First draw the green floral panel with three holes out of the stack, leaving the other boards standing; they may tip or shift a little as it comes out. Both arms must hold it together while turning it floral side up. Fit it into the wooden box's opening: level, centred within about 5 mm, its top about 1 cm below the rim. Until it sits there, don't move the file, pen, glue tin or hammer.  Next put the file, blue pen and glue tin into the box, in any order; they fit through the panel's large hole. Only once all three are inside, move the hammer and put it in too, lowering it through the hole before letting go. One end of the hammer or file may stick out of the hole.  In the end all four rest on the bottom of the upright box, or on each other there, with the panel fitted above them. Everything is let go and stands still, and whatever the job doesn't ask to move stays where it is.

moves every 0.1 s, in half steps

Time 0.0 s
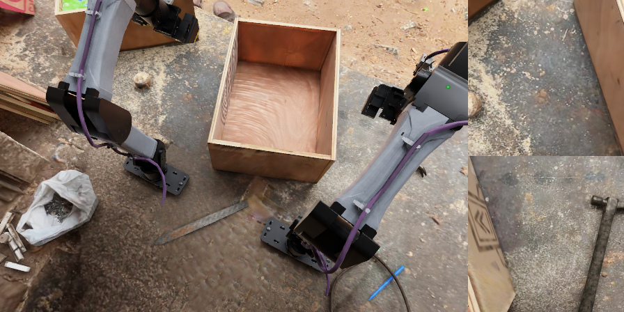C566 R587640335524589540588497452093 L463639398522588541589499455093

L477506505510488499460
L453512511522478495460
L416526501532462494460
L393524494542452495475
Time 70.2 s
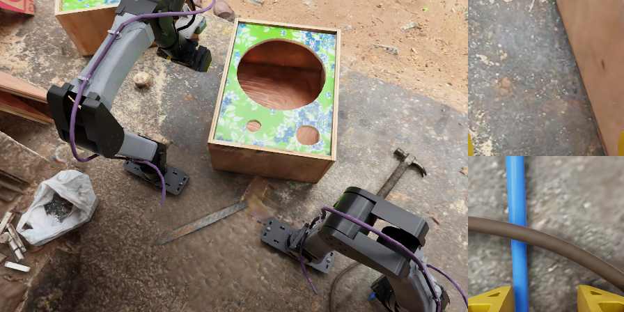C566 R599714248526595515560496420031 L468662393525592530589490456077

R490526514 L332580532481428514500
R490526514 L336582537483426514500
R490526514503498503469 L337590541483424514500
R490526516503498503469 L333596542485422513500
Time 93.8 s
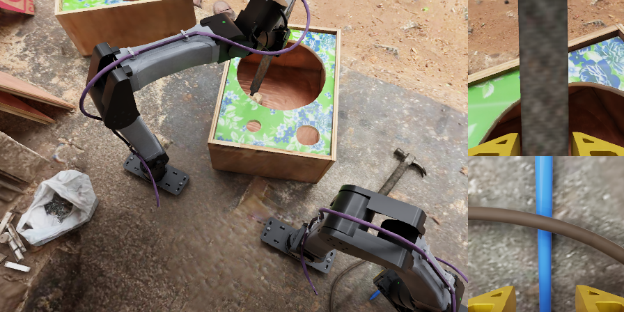C566 R597711250511599508560500420029 L529648402548555568583497444024

L512488473494492468490
L514496470489494472490
L515506468485496478490
L514526464479498486490
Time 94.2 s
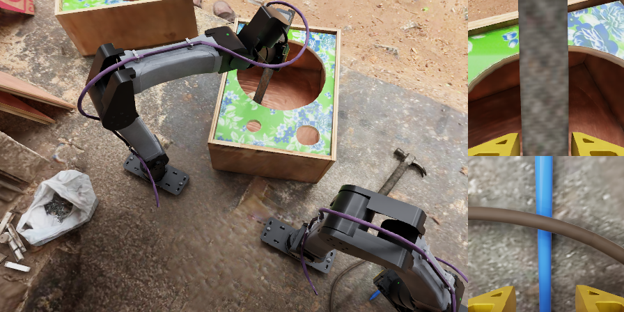C566 R597711250511599508560500420029 L529658397547562563584490447024

L513538462474502491490
L516548464472502496490
R501500497 L521558466470504499490
R503500497 L523568467468504504490
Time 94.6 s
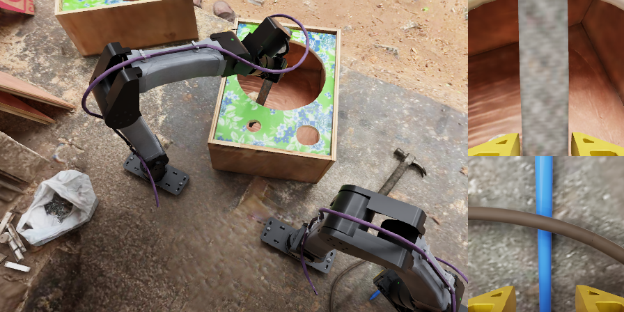C566 R597711250511599508560500420029 L529668391544573552584486448024

R505510496497500499491 L526570469468506506490
R507518496497502499491 L526568471468506506490
R503524497500502500495 L532562475469506508490
R501526497 L538558480469504508490
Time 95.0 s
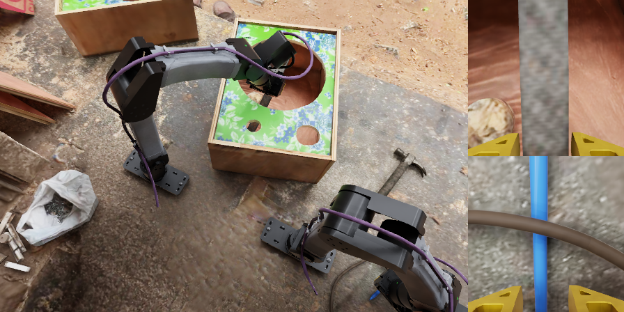C566 R598712250513599507560498420021 L528685386535587535585487449024

R500528500 L546554486471504507490
R498530501 L554550491473504507490
R494530502504500505500 L560550496475502506490
R494528502504500507500 L563554501477502507490
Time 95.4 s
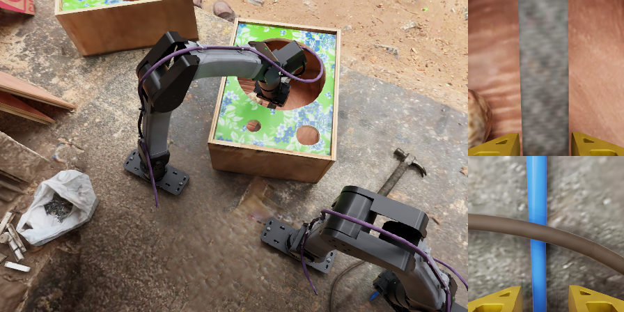C566 R598714250513599507560497420021 L533699384525595520585489449024

R494524502504500507500 L562550504481502506490
R494520502504500505500 L561544506483500507490
R494516502 L559532509489500504490
R494514502502500506500 L560524510492500501490
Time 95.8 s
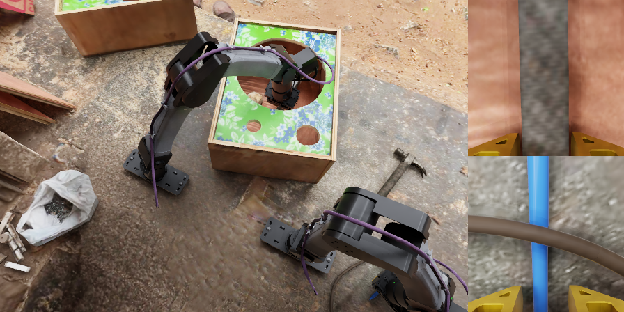C566 R597715250513599507560498420021 L540709386518598512586491450024

R496514501502500506500 L544508505
R496512501 L530494501
R496512501 L520484498498500494490
R498508501 L521482500499500492490
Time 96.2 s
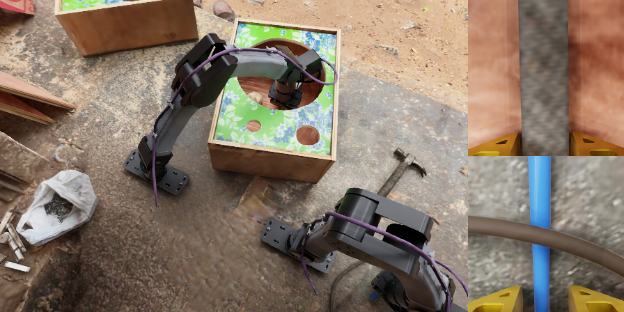C566 R597716250512599508560499420021 L542712386517598511586491449024

R498508501 L523482501499500492490
R498508501 L523482501499500492490
R498508501 L521482502500500494490
R498508501 L515490500
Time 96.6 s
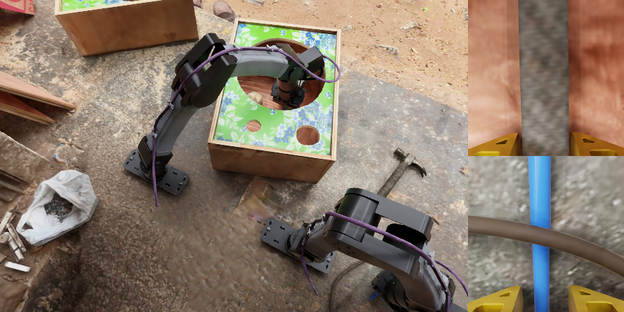C566 R597716250512599508560499420021 L545709387520597511585488449024

R498508501 L504500499
R498508501 L497506497
R498508501 L496506499
R498508501 L498504501
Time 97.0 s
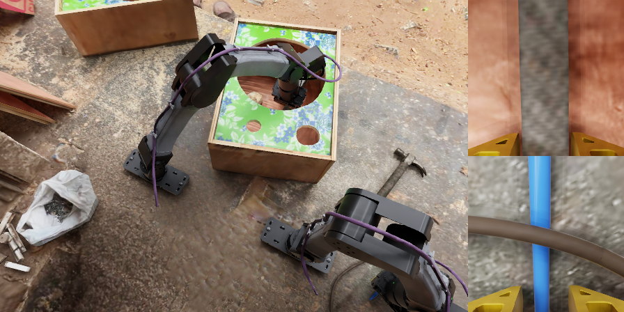C566 R597716250512599508560499420021 L545709386520597511585488449024

R498508501 L498504501
R498508501
R498508501
R498508501
R498508501
R494500502 L499504503
R493494504502500506500 L495510506
R495494504 L495510506500498500517
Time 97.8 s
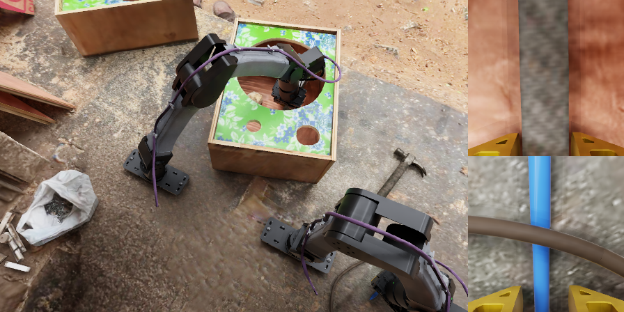C566 R597716250512599508560499420021 L545710386520597511585488449025

R496492501501502504500 L495510504501498502517
R496494501 L494508502501500502514
R496494501 L494508502
R498494501 L488472502505500494500
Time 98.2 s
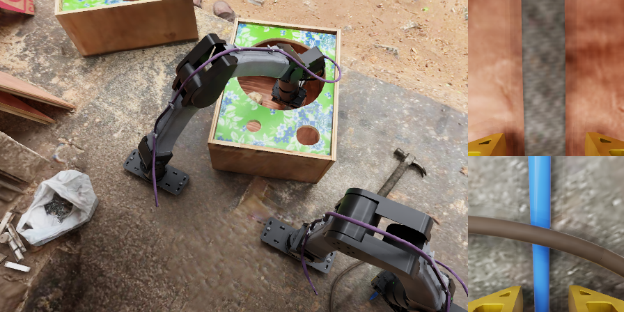C566 R597716250512599508560499420021 L545710386520597511586488450040

R496496501 L483436499508500487500
R496496501 L467396494512500479500
R498496501 L458358492514502472500
R496498501 L449344497515502474500
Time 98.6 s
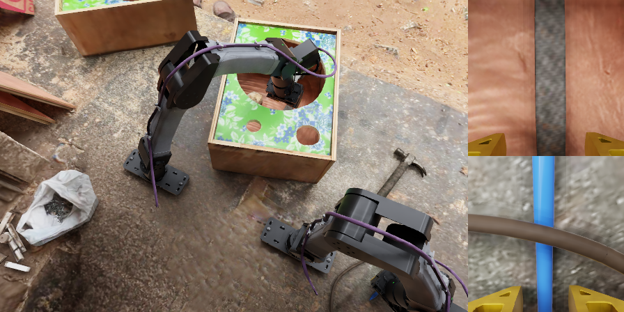C566 R597716250511599508560500420021 L541696384527595514585484449040

L437354501510504480500
R504500499 L416378501505504494500
R504500499 L402396495499506504500
L399396500497506509500
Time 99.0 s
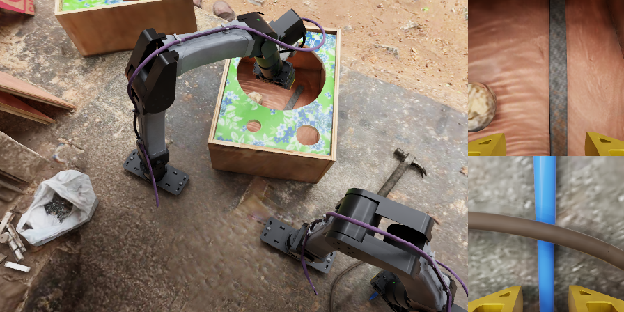C566 R596716250511599508560500420021 L530676386533593517584480450040

R501502497 L406380509500506506500
L405378536509500501500
L393390553515494502500
L377418570521486500500
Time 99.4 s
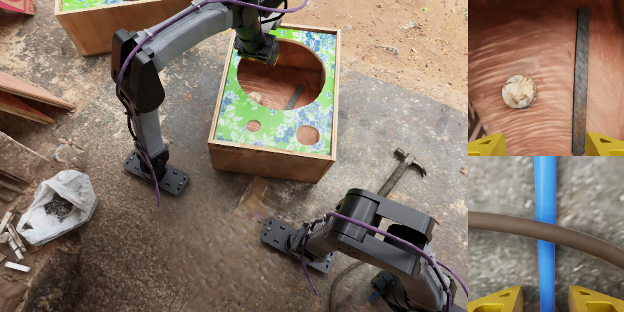C566 R596716250510599508560501420021 L517660394532592522586481453040

L371436583525482498500
R504502499499498498492 L364452589527478498500
R504502499499498498492 L360468588529476499500
R504502499499498498493 L365482584527474500500
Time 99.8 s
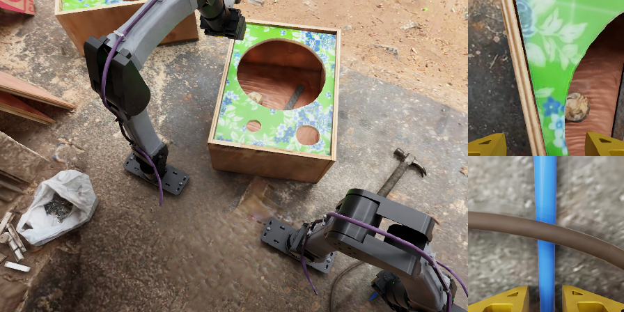C566 R596716250510599508560501420013 L495653408529590534593483467040

L373484588529474499500
L394484575527476498500
L408486561525480498500
L448486535521490500500
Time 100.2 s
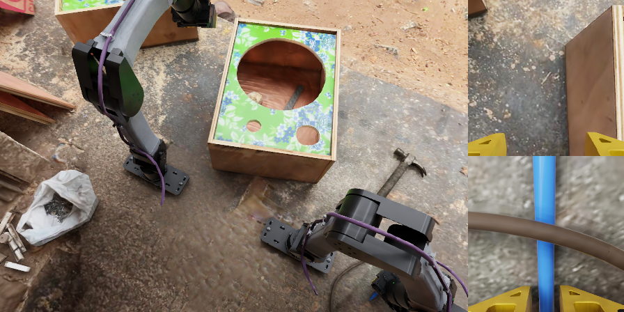C566 R596716250510599508560500420011 L477654418522587543597485481040

L475482520519498500500
L493480513516502499500
L495484510515502500500
L496484508515502500500
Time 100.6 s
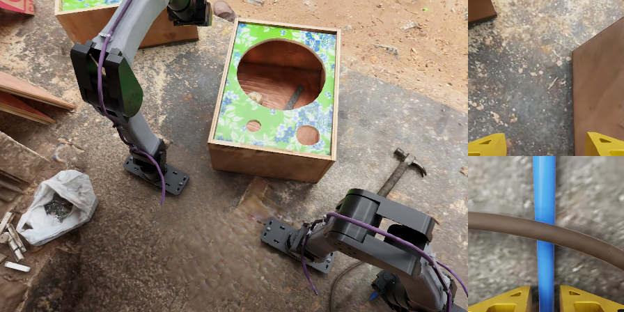C566 R596716250510599508560500420011 L476654419522587545597485482040

L498484507515504500500
L498484507513502500500
L498488507509502501500
L497496505
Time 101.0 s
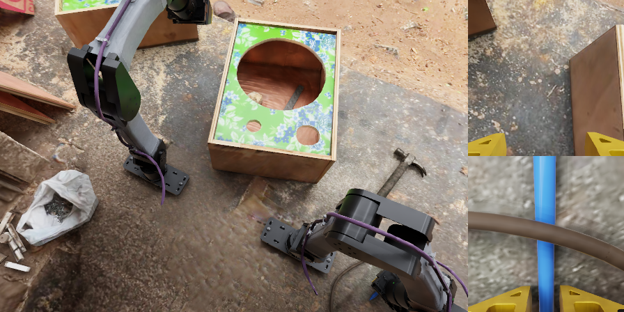C566 R596716250510599508560500420011 L476651420523584549597485479040

L497502503
L498504501
L498504501
L497504499
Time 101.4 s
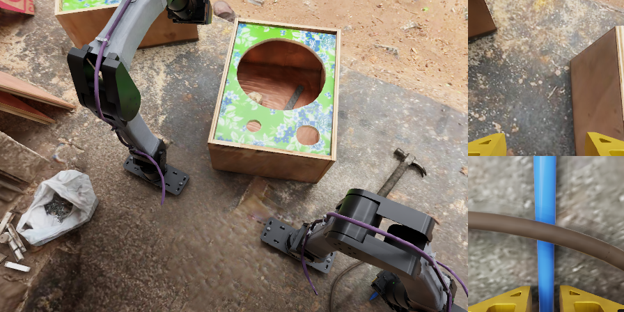C566 R596716250510599508560500420011 L476651420523584550597486479040

L497504499
hold
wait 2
R501502502500500500495
R501502502500500500495
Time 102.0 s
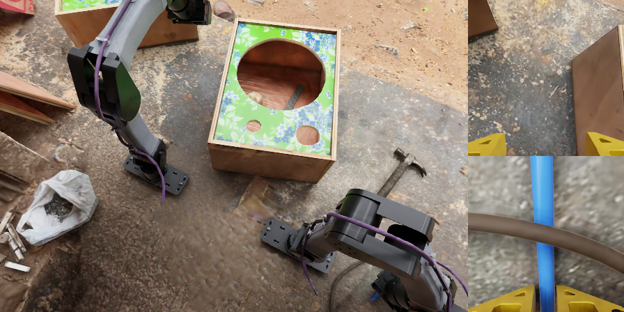C566 R597716250511599508560500420006 L475652420523584550597486479040

R499502503502500499495
R496502501503502501495
R497500503503502501495
R497500505503500501495
R497500505503500501505
R499500504
R499500503
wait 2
R499500504
R499500504
hold
R487490500503498501500
R479480498503496503500
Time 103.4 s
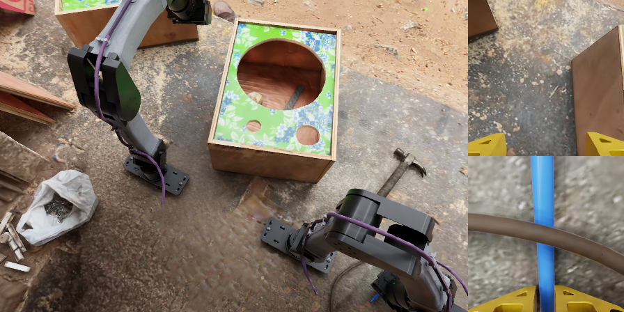C566 R597716249511599508560499420006 L475652420523584550597486479040

R464476486500496506500
R450474476498494507500
R442472468496494508500
R435470462492494509500
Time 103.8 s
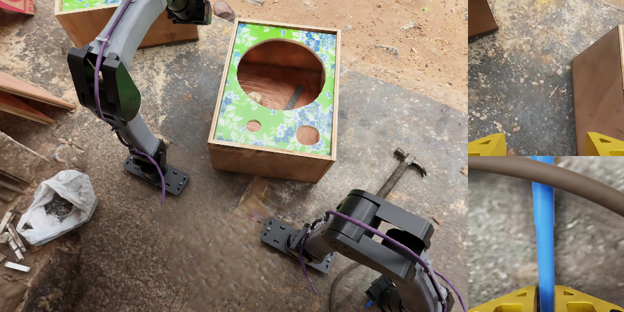C566 R591715245509599508560501420006 L475652420523584550597486479040

R430470465493494511500
R426472471495494512500
R429456481498496513500
R432438490500496513500
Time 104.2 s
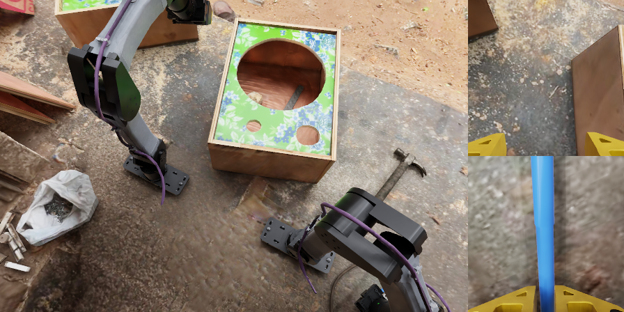C566 R582713239506600507560502420006 L475652420523584550597486479040

R456414487496498508500
R474400479492500501500
R482424489494498502500
R478452505
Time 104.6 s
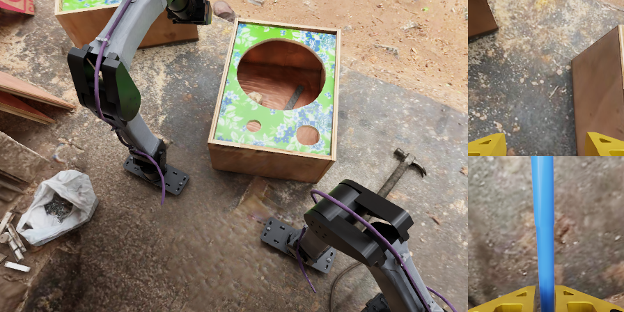C566 R582703234508600503560497420006 L475652420523584550597486479040

R474476517502498508500
R475480514502500508500
R480480510
R482480508
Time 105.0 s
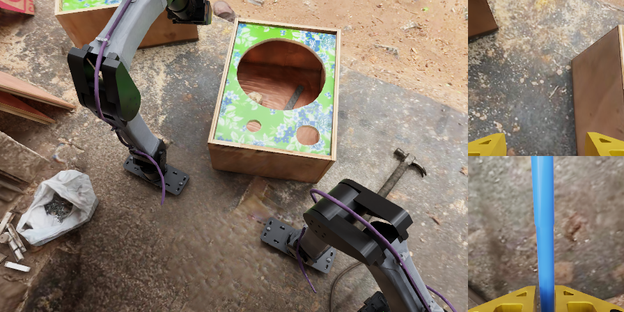C566 R580702236506600505560500420006 L475652420523584550597486479040

R485480505
R490484501
R496492499
hold
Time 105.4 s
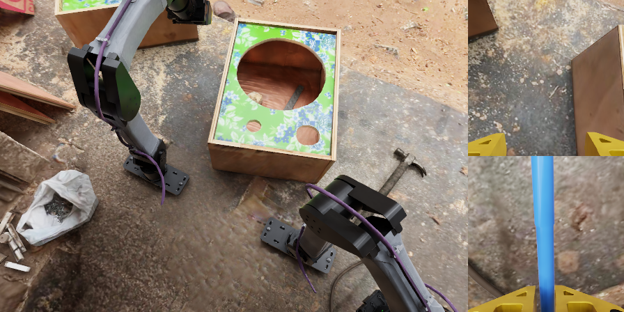C566 R578700236505600504560501420006 L475652420523584550597486479040

hold
hold
hold
R503476522510498493500
R504452547520494485500
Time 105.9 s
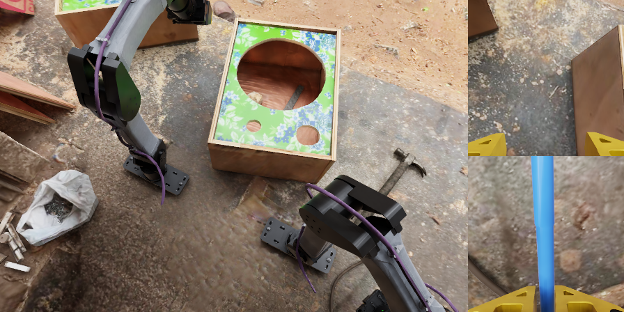C566 R578698237505600505560501420006 L475652420523584550597486479040

R500436588523486486500
R497430623522478489500
R489432652521472493500
R488434667520470496500
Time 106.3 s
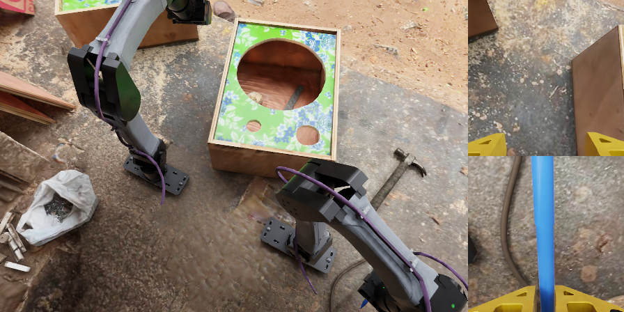C566 R578687252510599509572499430006 L475652420523584550597486479040

R485438664519474500500
R484440654520480502500
R486444636518488503500
R487450624516492503500
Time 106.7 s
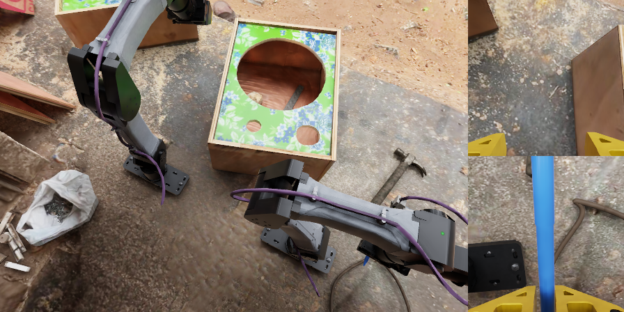C566 R577676274510599514585499448006 L475652420523584550597486479040

R486456616514496504500
R487458611514498504500
R488460609513498502500
R488460609513498502500
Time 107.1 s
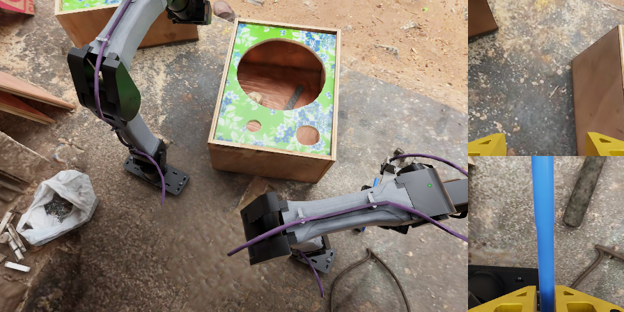C566 R575669293509598518592499462006 L475652420523584550597486479040

R486460616514498504500
R485462620512496505500
R482462636510492505500
R482462648510490505500
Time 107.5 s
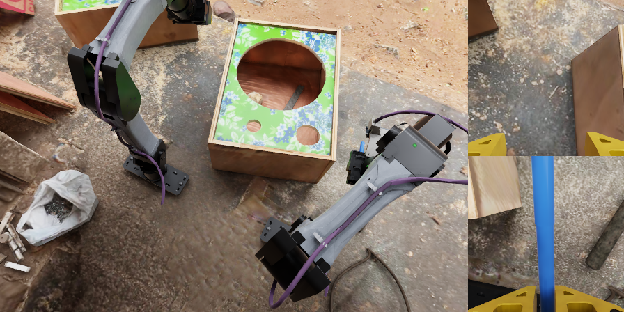C566 R569661312504597524597502477006 L475652420523584550597486479040

R477462660513488502500
R475464667516486499500
R467468674520486498500
R462468680522484497500
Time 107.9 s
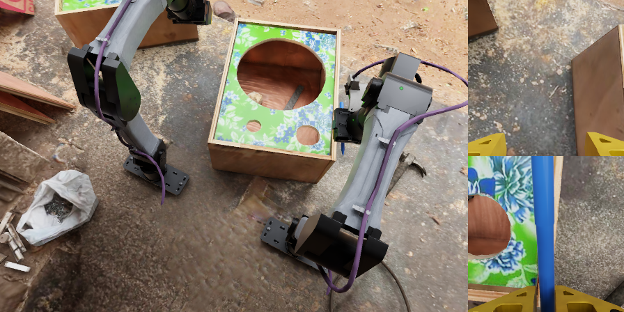C566 R561655335497596527600505494006 L475652420523584550597486479040

R455478684524486497500
R449484684524486497500
R441492684526486496500
R437496686528486495500
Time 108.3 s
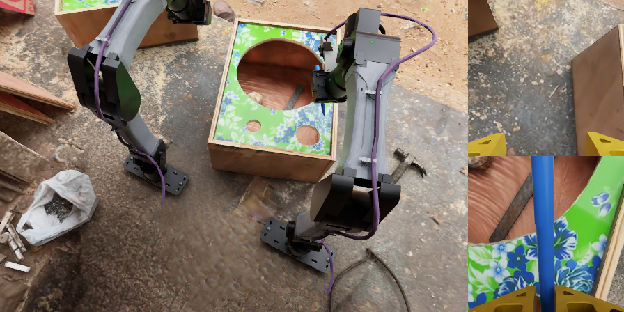C566 R551653360494594532600504508006 L475652420523584549597486479040

R429510680528488495500
R423522675526488496500
R429548646518492498500
R439568624511496501500
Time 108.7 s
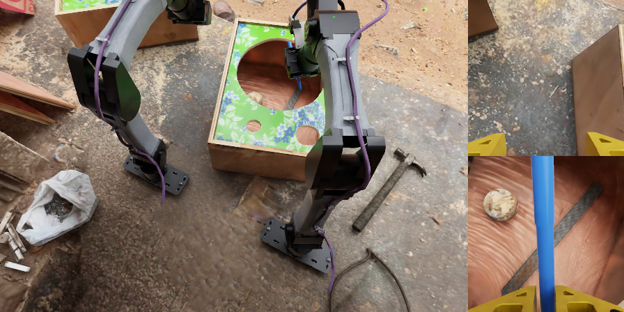C566 R538658380492593536598501519006 L475652420523584549597486479040

R458594593502500499500
R472608578497502499500
R486620563496502495500
R497636551491502492500
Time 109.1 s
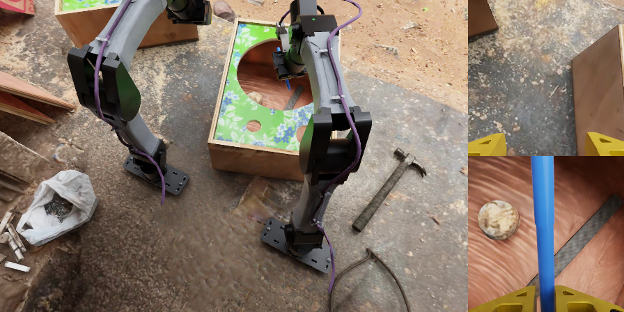C566 R535672387493595531598501521006 L475652420523584549597486479040

R511644543489502487500
R523646539489500485500
R538642534491500480500
R549638531491498478500
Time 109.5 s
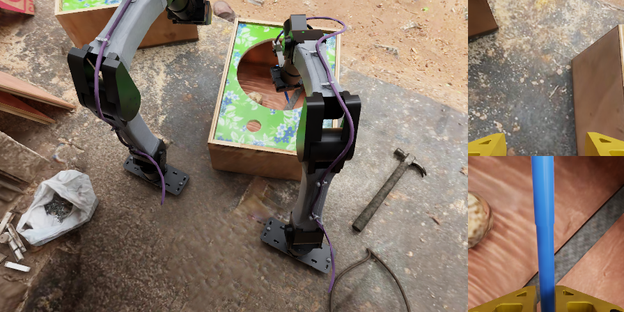C566 R538691388499598521598496521006 L475652420523584549597486479040

R555630527493498479500
R562622522495500478500
R555610514495502483500
R545600509493502485500
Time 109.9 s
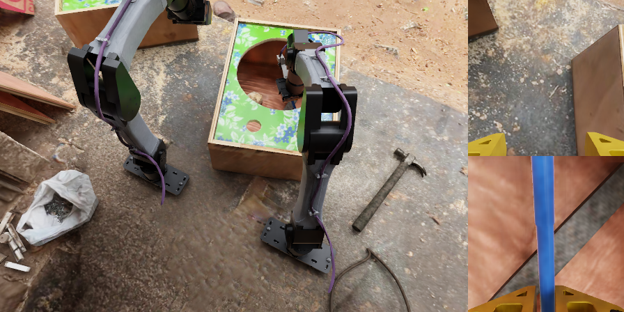C566 R546705389507598516597489521006 L475652420523584549597486479040

R528576510497500490500
R517558507498500492500
R508544506
R506540506
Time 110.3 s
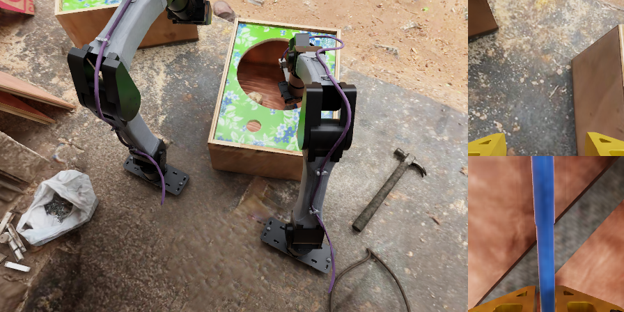C566 R548708389510598515597487521006 L475652420523584549597486479040

R504542507
R504540507
R503538503
R501526502
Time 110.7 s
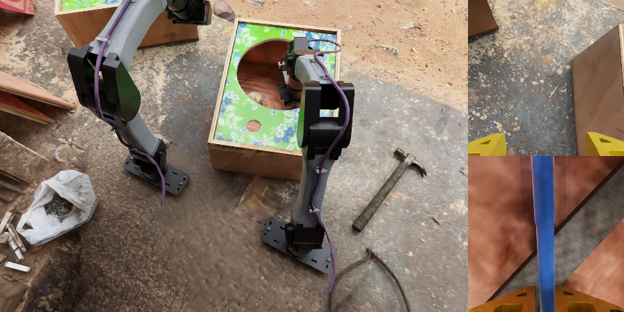C566 R549712390511598514597486521006 L475652420523584549597486479040

R501510502
R501510502
R500506500500500500521
R499502498498500501521
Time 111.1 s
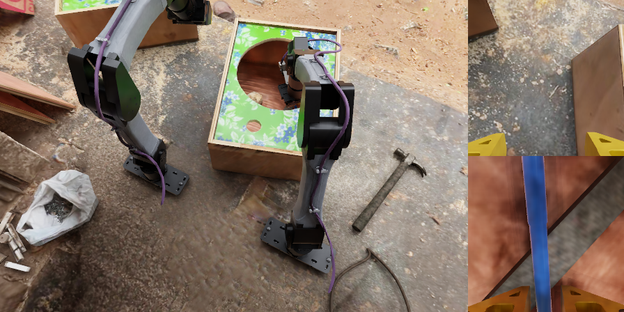C566 R550711390513598514597484520018 L475652420523584549597486479040

R496502493497500503513
R488506487494500506500
R475480481492502507500
R460454473487502506500
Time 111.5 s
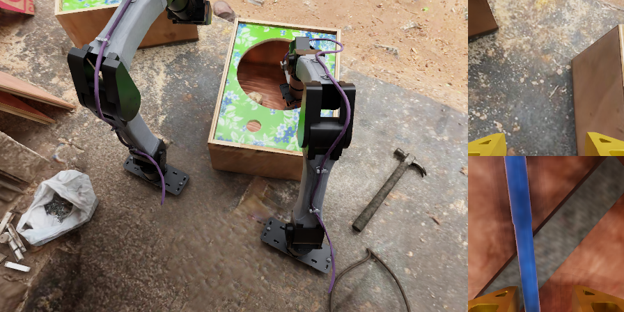C566 R551711390514598514596483520025 L475652420523584549597486479040

R447410471489502506500
R434368470492502507500
R442336468499502504500
R455318458504504505500
